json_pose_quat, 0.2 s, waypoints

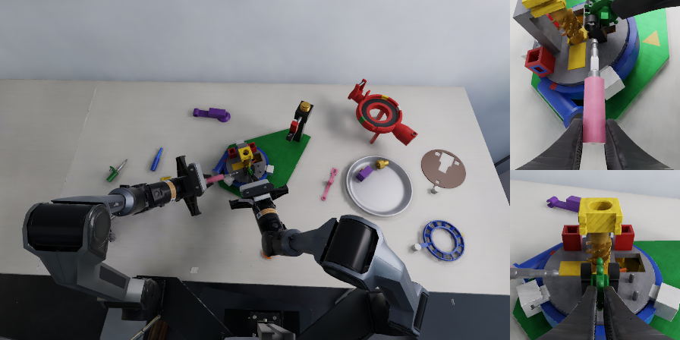R 322 50 76, 88 31 -35, 33 -94 0, 5. L 309 179 78, 50 -56 -66, -86 -31 -40, 16. Camera -17 24 871, 42 2 -91, 5 -100 0
{"right": {"position": [0.322, 0.050, 0.076], "rotation": [0.097, -0.810, -0.140, -0.561], "gripper": 0.005}, "left": {"position": [0.309, 0.179, 0.078], "rotation": [0.057, 0.697, -0.586, 0.410], "gripper": 0.016}}

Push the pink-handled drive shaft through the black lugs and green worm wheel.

{"right": {"position": [0.328, 0.053, 0.078], "rotation": [0.095, -0.807, -0.139, -0.567], "gripper": 0.000}, "left": {"position": [0.310, 0.179, 0.077], "rotation": [0.056, 0.697, -0.586, 0.411], "gripper": 0.000}}
